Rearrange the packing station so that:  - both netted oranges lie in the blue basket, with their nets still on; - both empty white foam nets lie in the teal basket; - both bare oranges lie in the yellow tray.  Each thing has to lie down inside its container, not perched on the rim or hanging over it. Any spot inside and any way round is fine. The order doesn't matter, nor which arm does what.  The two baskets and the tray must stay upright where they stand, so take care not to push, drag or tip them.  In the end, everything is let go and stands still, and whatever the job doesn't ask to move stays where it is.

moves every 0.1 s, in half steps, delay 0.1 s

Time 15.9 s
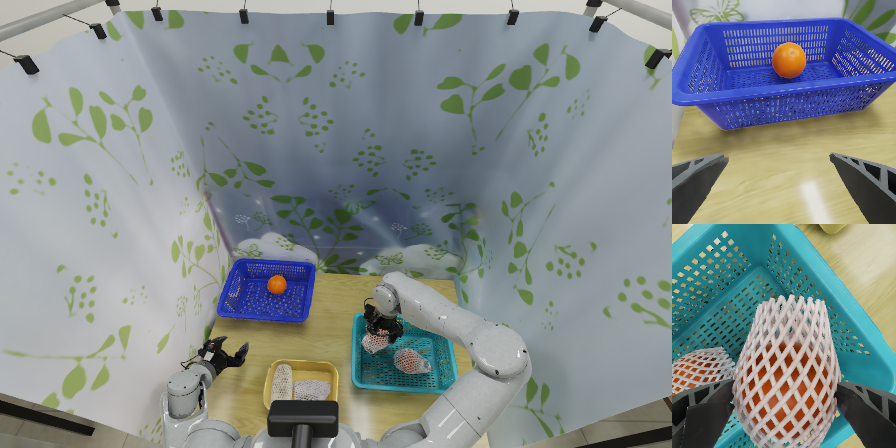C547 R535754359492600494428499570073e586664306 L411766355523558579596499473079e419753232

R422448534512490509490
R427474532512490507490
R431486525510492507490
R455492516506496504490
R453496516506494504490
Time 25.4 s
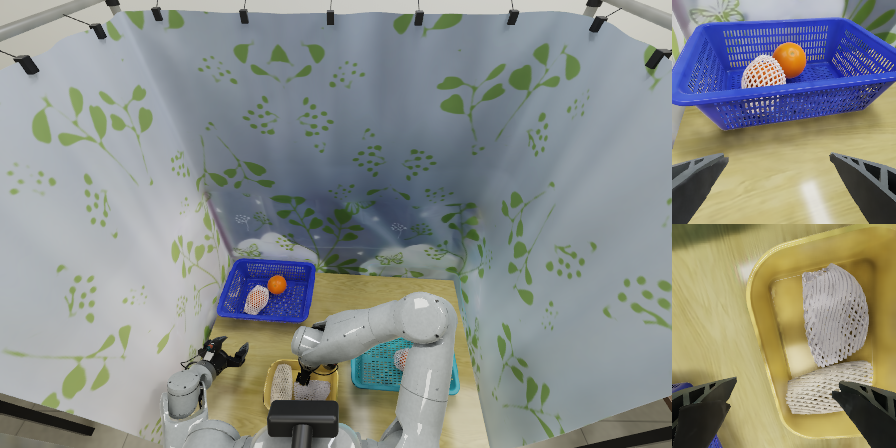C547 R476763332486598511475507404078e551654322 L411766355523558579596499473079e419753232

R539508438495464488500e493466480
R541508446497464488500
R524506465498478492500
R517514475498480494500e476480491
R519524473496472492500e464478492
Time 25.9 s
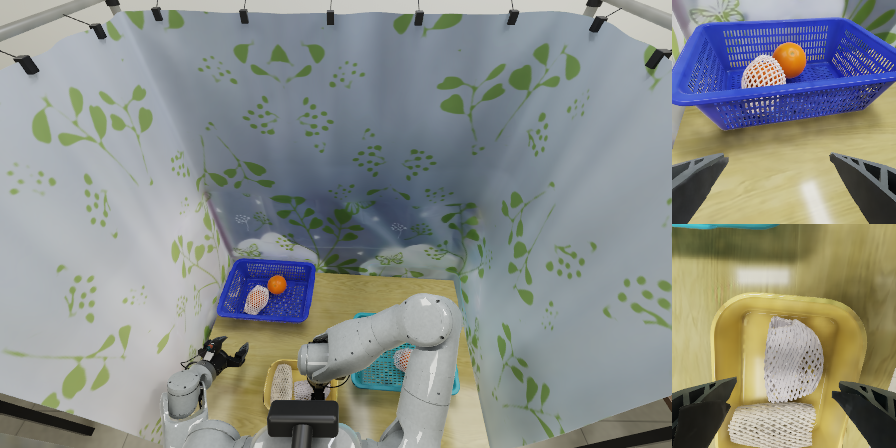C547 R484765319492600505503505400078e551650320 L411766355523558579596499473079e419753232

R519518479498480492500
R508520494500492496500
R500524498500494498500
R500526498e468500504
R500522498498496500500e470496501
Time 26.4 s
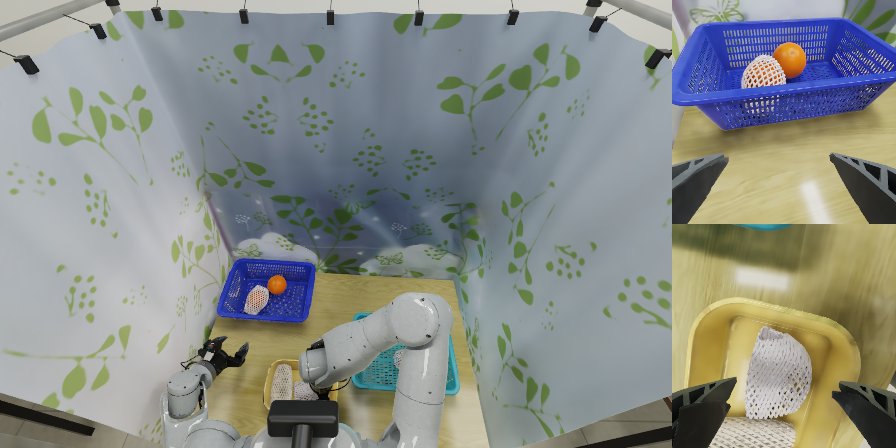C547 R486772316495600503516503401078e545649320 L411766355523558579596499473079e419753232

R504516500
R502514500
R500516498500498498500
R500516498
R500514498498496498500
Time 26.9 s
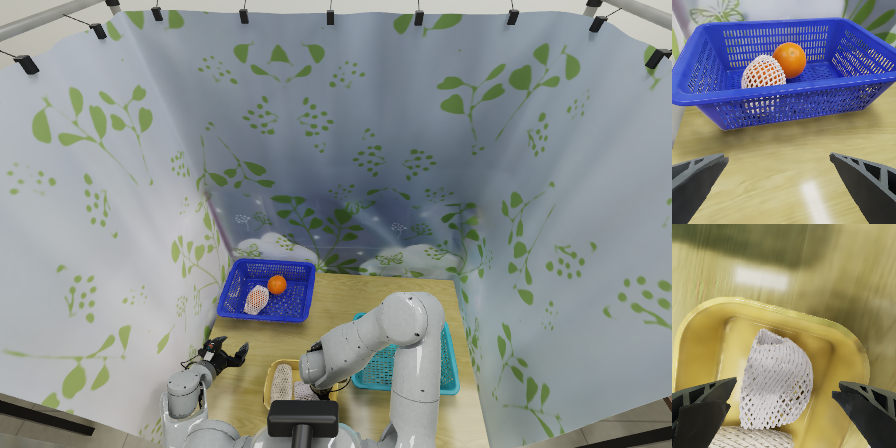C547 R486775317496600502517503402078e541650321 L411766355523558579596499473079e419753232

R500508498
R500504498
hold
R500502496
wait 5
R500516502500508504500
R498532504498514506500
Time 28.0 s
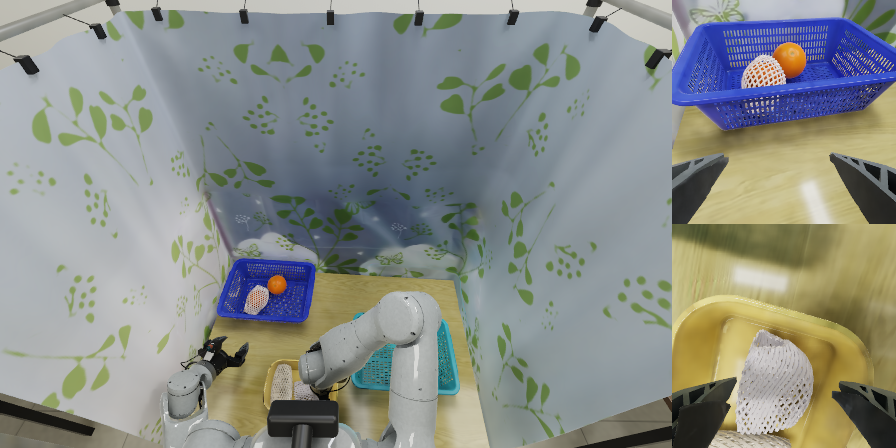C547 R486777317496600502518503402078e540651322 L411766355523558579596499473079e419753232

R500538504496514506500
R496536506498512506500
R496530506498508502500
R496526506
R496514504
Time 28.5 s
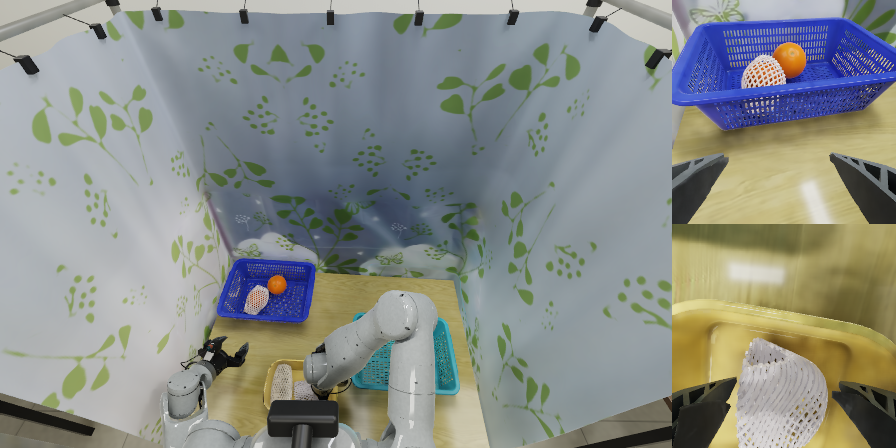C547 R485785318492600501509501400078e540658326 L411766355523558579596499473079e419753232

R496512504
R494514508
R496512506
R496510506
R494510508
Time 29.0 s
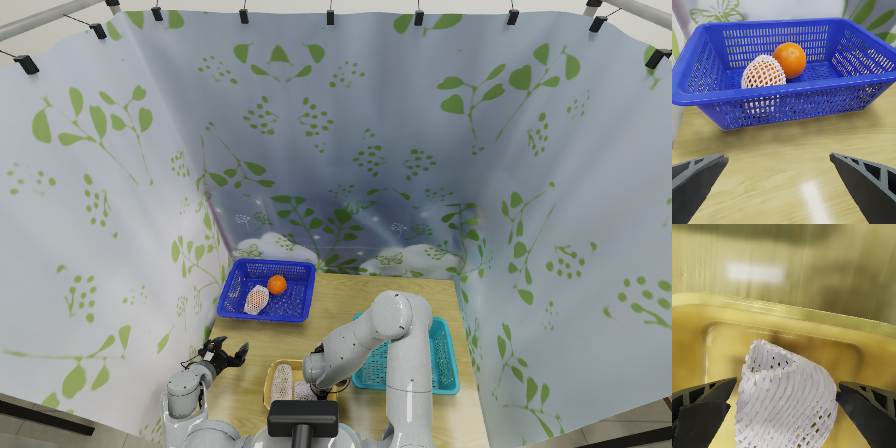C547 R484788319492600500509501400078e538661327 L411766355523558579596499473079e419753232

R496508506
R496508506502500500500
R494508508
R494506506502500502476
R498502502502500502476
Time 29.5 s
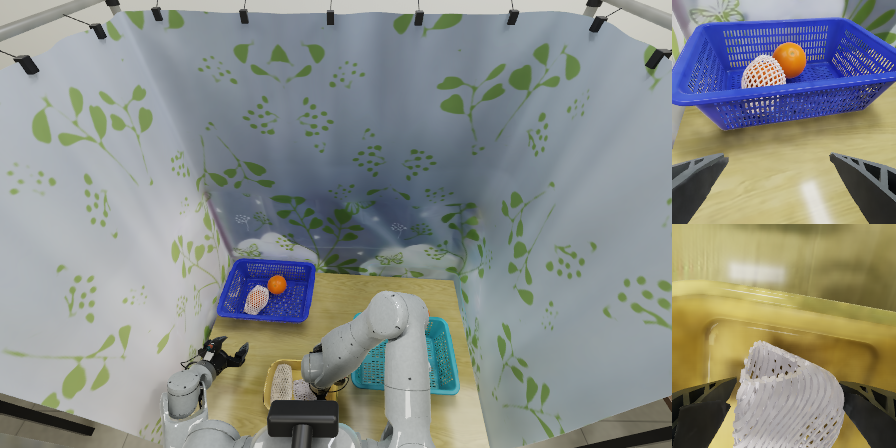C547 R483790320492600501509502400073e537663328 L411766355523558579596499473079e419753232

R500500502500500500486
R500500500500500500493
R500500502500500500493
R500500502500500500493
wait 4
R502480500
R502462500
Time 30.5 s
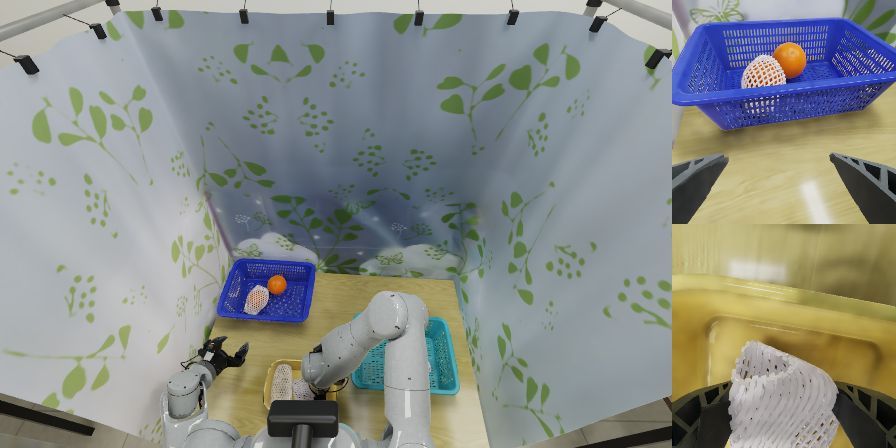C547 R483790320491600501509502400062e537662328 L411766355523558579596499473079e419753232

R502430506
R504408508
R523398523
R544400534
R529440529
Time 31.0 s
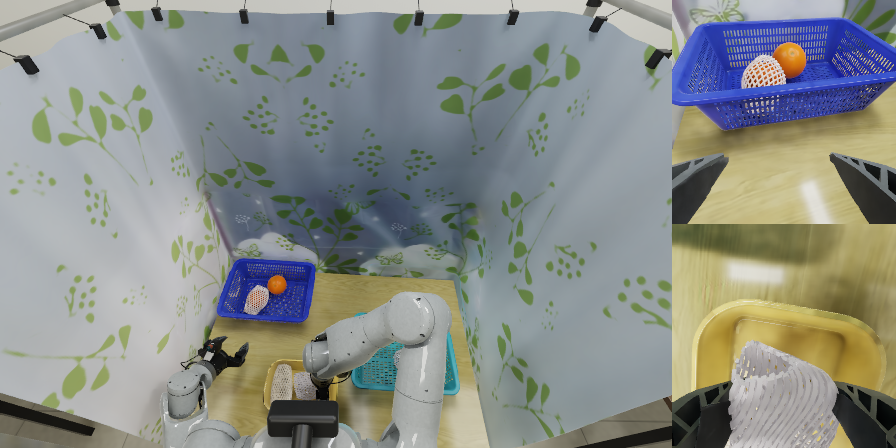C547 R487771322492600499509500400062e545650320 L411766355523558579596499473079e419753232

R509478514
hold
hold
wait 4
R502494502
R504488502502502498490
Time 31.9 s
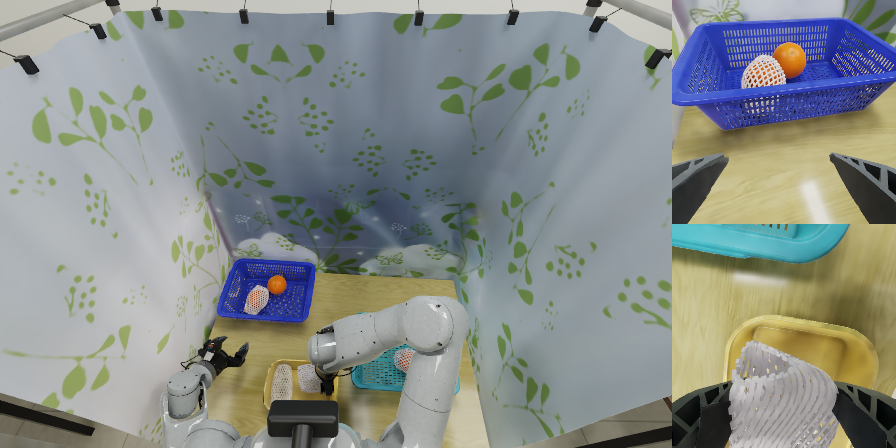C547 R489766324491600501509502400062e551645315 L411766355523558579596499473079e419753232

R527484519504504496490
R550484532504506494490
R546488530504508496504
R545488528504506496500e515478473
R556486531504504496490e516476469
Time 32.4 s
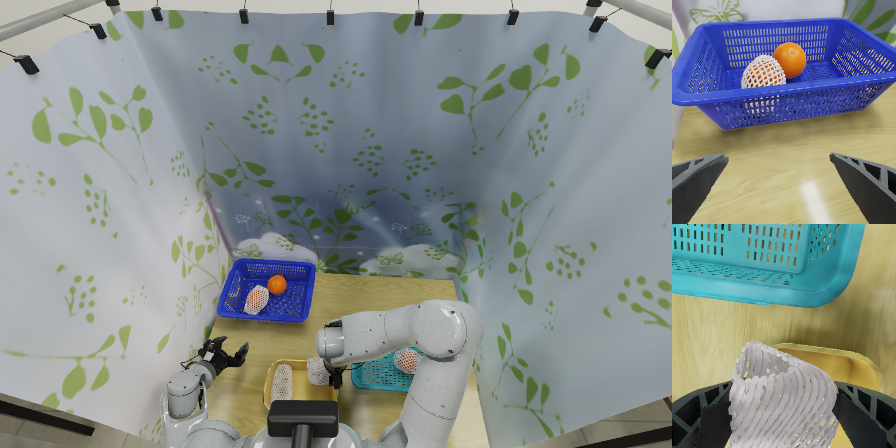C547 R499763329496600503504503400062e556642311 L411766355523558579596499473079e419753232

R562482539506506496490
R541488528504506496490
R541488528504506498490
R554486533504504496504
R562484539504506496500
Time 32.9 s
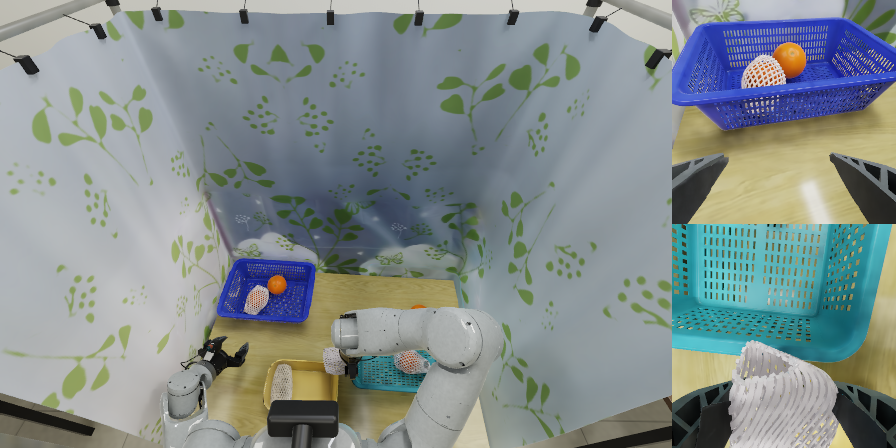C547 R511760336500600506501506400062e561638305 L411766355523558579596499473079e419753232

R541488528504504498490
R541488528504506498490
R552486533504506496504
R560484541506506496500
R541488528504504498490
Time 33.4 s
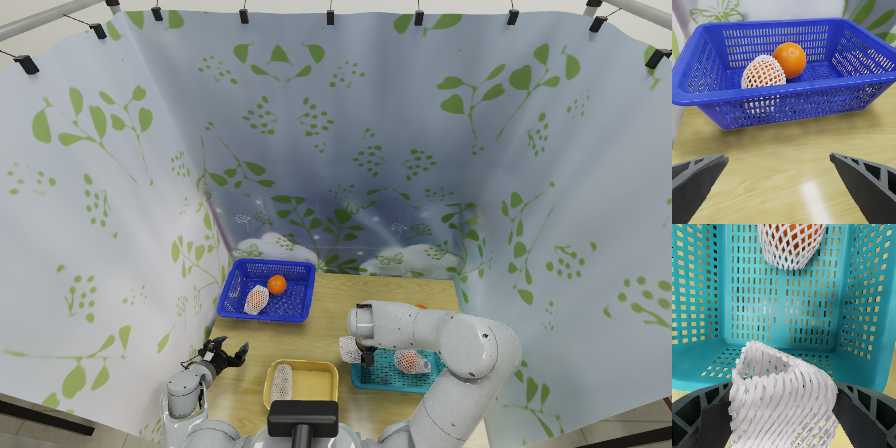C547 R525756344504600509497509400062e565637300 L411766355523558579596499473079e419753232

R543496528504504498490
R556502533504504496504
R564502539504508496500
R539500526504506498490
R531524518504504498490e495506514
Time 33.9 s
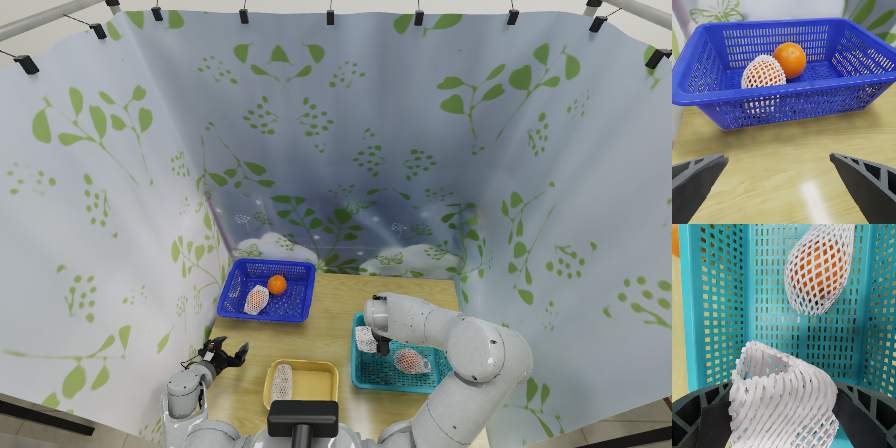C547 R538756351508599512493512401061e568637299 L411766355523558579596499473079e419753232

R533546522504504496504e493518528
R537552516502506494500
R520560509502504496490
R510568501
R504568496498502500504
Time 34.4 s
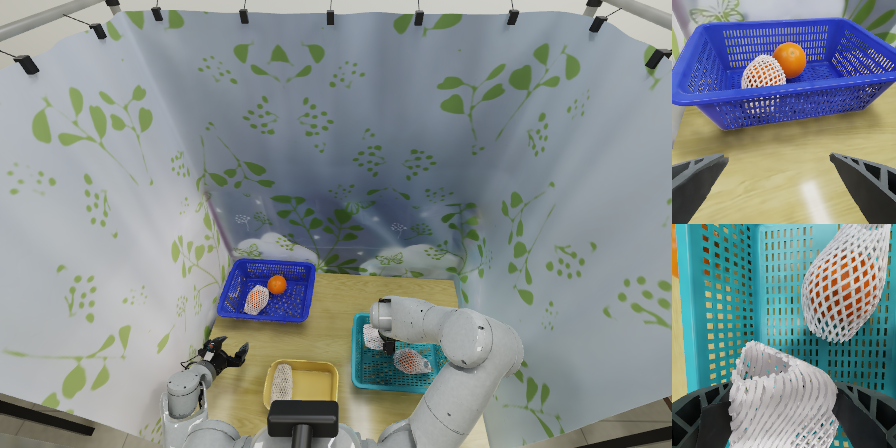C547 R545767356511598515490517402061e568642305 L411766355523558579596499473079e419753232

R502554498
R500544498500502500490
R498538500
R500532498498500500504e489518521
R500526498e489512517
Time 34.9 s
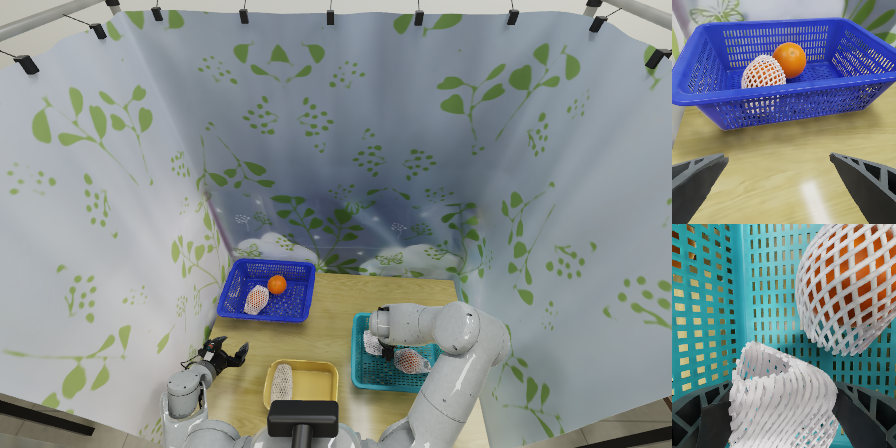C547 R545779356512598515489516402061e568649312 L411766355523558579596499473079e419753232

R500522500500500498490
R498518500
R498516500500498500504
R500516500
R500516500
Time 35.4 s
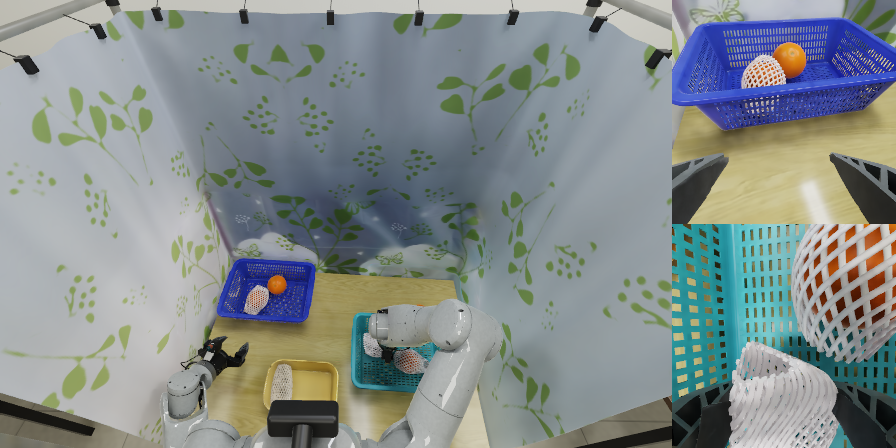C547 R545783356512598515489516402061e567652315 L411766355523558579596499473079e419753232

R498512500500500500490
R498508502500500500518
R498504502500500500519
R498502502500500500512
hold
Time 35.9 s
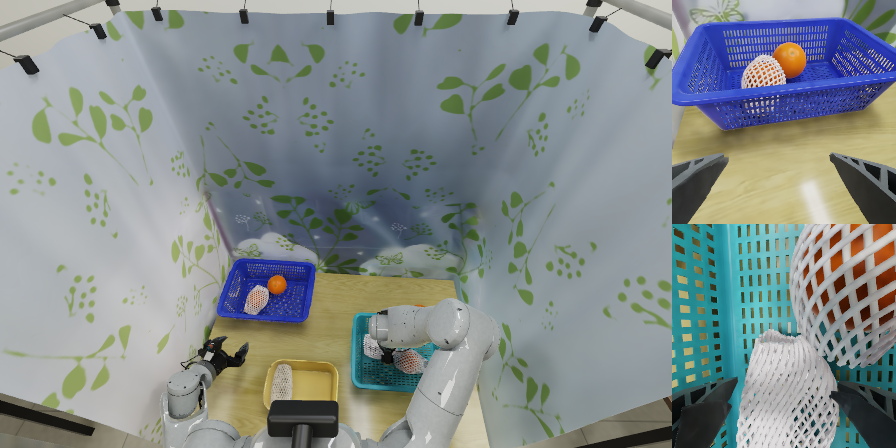C547 R546785356512598515488516402077e567654316 L411766355523558579596499473079e419753232

hold
hold
hold
hold
R502490498
R504482494
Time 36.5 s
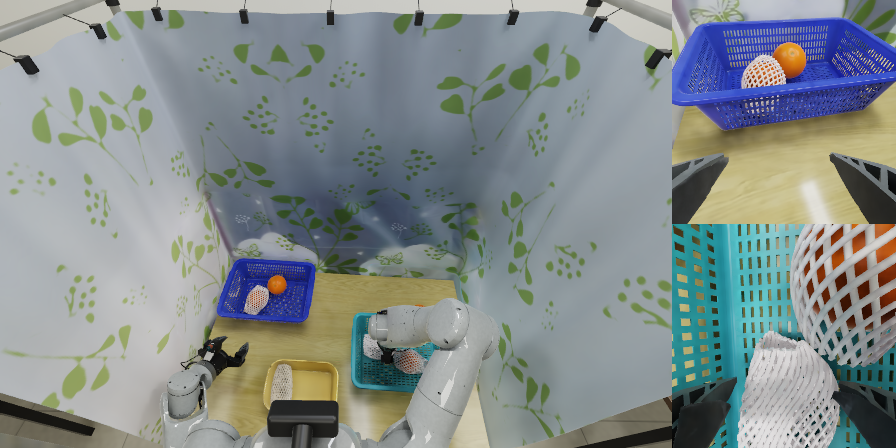C547 R545785356512598515489516402078e567652314 L411766355523558579596499473079e419753232

R517460483498500500500
R529442475494500500500
R543446474492502500500
R549462476490502500500
R545472478490502500500
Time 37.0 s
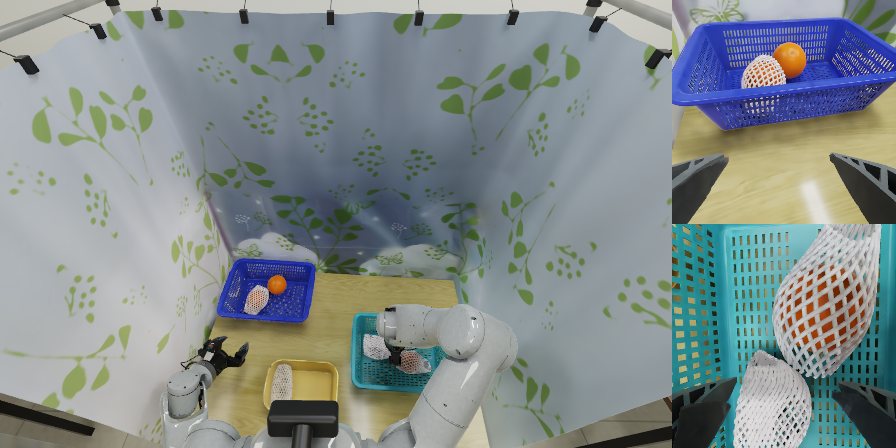C547 R553775349512599507489509401078e569645307 L411766355523558579596499473079e419753232

R533478484494502498500
R527484489494502498500
R523488487492500500500
R522490491494500500500
R518492495
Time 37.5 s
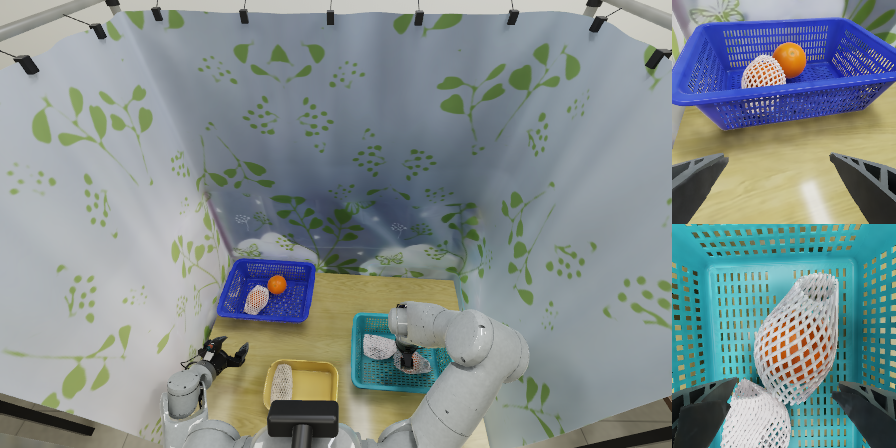C547 R560771345512599500488501401078e570642303 L411766355523558579596499473079e419753232

R514494495496502500500
R512494493e492494498
R512494495496500500500
R514492495
R514494497498500498500
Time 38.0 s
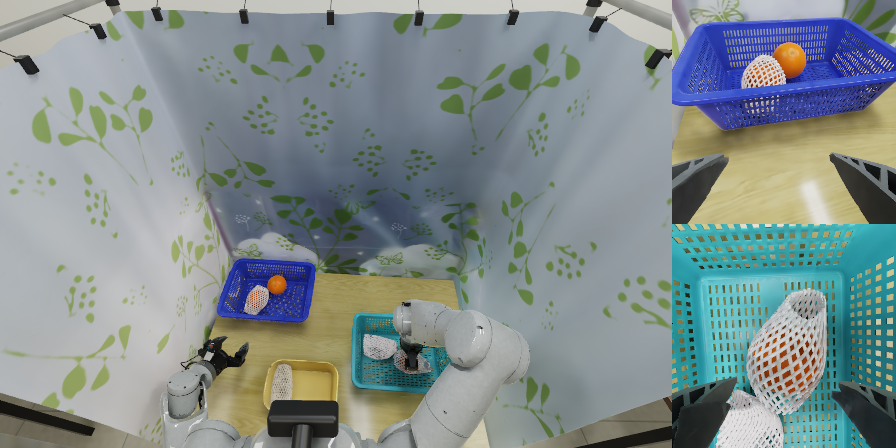C547 R562770343512599496487498401078e569641302 L411766355523558579596499473079e419753232

R508496498
hold
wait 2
R504512500
R508524500
R508532498
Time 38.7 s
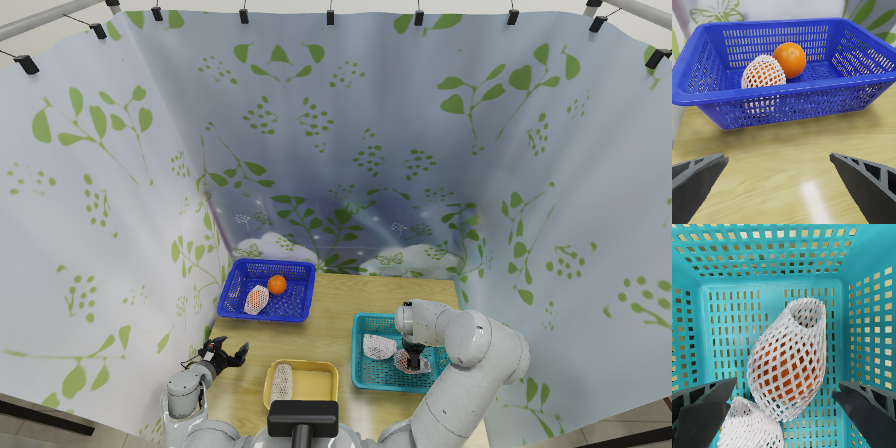C547 R564771343513599496487498401078e570641303 L411766355523558579596499473079e419753232

R506532496
R504520496
R502516498
R502518500
R502520498
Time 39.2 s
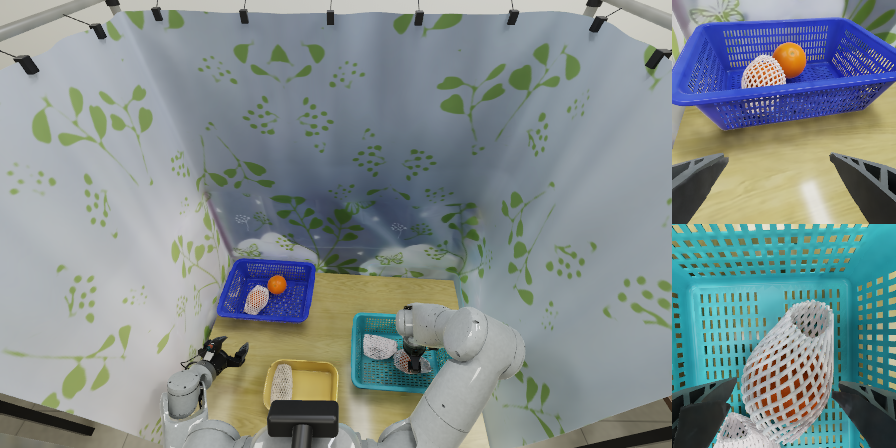C547 R565776343513599496487498401078e570644305 L411766355523558579596499473079e419753232

R502518498
R500512498
R500512498
R500514500
R500514498
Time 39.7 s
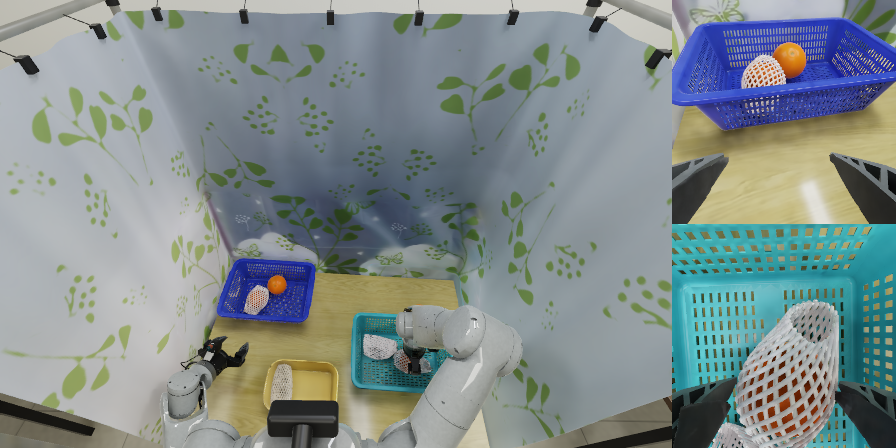C547 R566780342513599496487497401078e571647307 L411766355523558579596499473079e419753232

R500510498498500502460
R500504502500500502460
R500502502500500500460
R500502502500500500460
R498502502500500500460
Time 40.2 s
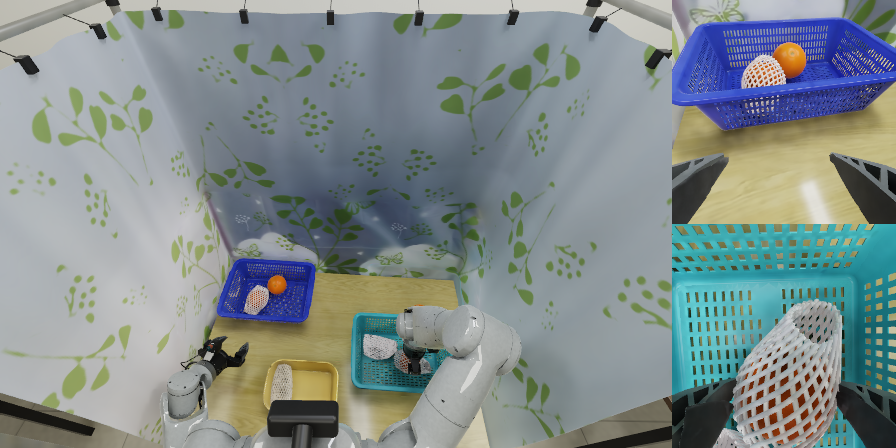C547 R566781342513599495487496401074e571648308 L411766355523558579596499473079e419753232

R500502502502500500460
R500502500
R500500500
hold
hold
